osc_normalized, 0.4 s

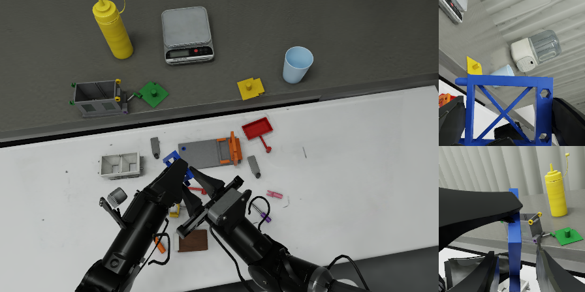R 322 43 258, 81 59 0, 57 -78 -26, 29. L 336 63 274, 83 -55 -9, -18 -41 89, 66. Camera 161 1 794, 38 -5 -92, -14 -99 0

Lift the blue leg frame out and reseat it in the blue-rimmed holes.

[-0.005, 0.011, -0.002, 0.002, 0.002, 0.008, 1.00, 0.001, -0.002, -0.001, 0.000, 0.003, -0.002, 0.47]
